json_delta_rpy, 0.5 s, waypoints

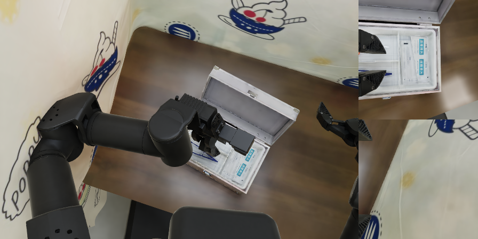R 484 -328 217, 78 23 -58, 29 -96 0, 108. L 301 -21 164, -12 -32 -94, -94 35 0, 30. Camera 151 66 1103, 21 4 -98, 18 -98 0

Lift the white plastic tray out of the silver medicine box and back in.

{"left": {"position": {"x": -0.5, "y": -8.4, "z": -57.5}, "rotation": {"roll": 0.1, "pitch": -0.2, "yaw": 1.2}}}
